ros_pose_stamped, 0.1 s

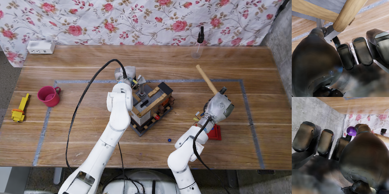R 589 -309 212, 74 -19 -65, -30 76 -57, 17, tips 3 -158 236, 3 -184 238, 9 -150 145, 31 -152 139, 49 -153 126. L 678 46 159, 16 -22 -96, 91 42 5, 15, tips -30 159 223, -30 185 222, -17 159 128, 3 163 122, 21 171 111. Camera 109 -12 1041, 49 1 -87, 2 -100 0
right_pose: {position: {x: 0.5894, y: -0.3092, z: 0.2120}, orientation: {x: -0.265, y: 0.868, z: -0.221, w: 0.356}}
right_gripper: {position: 0.0165}
right_thumb: {thumb_x: 0.0033, thumb_y: -0.1584, thumb_z: 0.2361}
right_index: {index_x: 0.0034, index_y: -0.1844, index_z: 0.2379}
right_middle: {middle_x: 0.0090, middle_y: -0.1497, middle_z: 0.1448}
right_ring: {ring_x: 0.0306, ring_y: -0.1523, ring_z: 0.1386}
right_little: {little_x: 0.0494, little_y: -0.1526, little_z: 0.1259}
left_pose: {position: {x: 0.6780, y: 0.0462, z: 0.1592}, orientation: {x: 0.538, y: 0.832, z: -0.050, w: 0.126}}
left_gripper: {position: 0.0146}
left_thumb: {thumb_x: -0.0299, thumb_y: 0.1591, thumb_z: 0.2226}
left_index: {index_x: -0.0302, index_y: 0.1855, index_z: 0.2216}
left_middle: {middle_x: -0.0170, middle_y: 0.1587, middle_z: 0.1279}
left_ring: {ring_x: 0.0031, ring_y: 0.1625, ring_z: 0.1222}
left_little: {little_x: 0.0206, little_y: 0.1709, little_z: 0.1108}

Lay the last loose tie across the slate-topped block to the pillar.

right_pose: {position: {x: 0.5944, y: -0.2742, z: 0.2258}, orientation: {x: -0.303, y: 0.843, z: -0.253, w: 0.366}}
right_gripper: {position: 0.0000}
right_thumb: {thumb_x: 0.0033, thumb_y: -0.1582, thumb_z: 0.2362}
right_index: {index_x: 0.0035, index_y: -0.1843, index_z: 0.2379}
right_middle: {middle_x: 0.0091, middle_y: -0.1496, middle_z: 0.1450}
left_pose: {position: {x: 0.6780, y: 0.0462, z: 0.1593}, orientation: {x: 0.538, y: 0.832, z: -0.050, w: 0.126}}
left_gripper: {position: 0.0000}
left_thumb: {thumb_x: -0.0300, thumb_y: 0.1589, thumb_z: 0.2227}
left_index: {index_x: -0.0301, index_y: 0.1852, index_z: 0.2216}
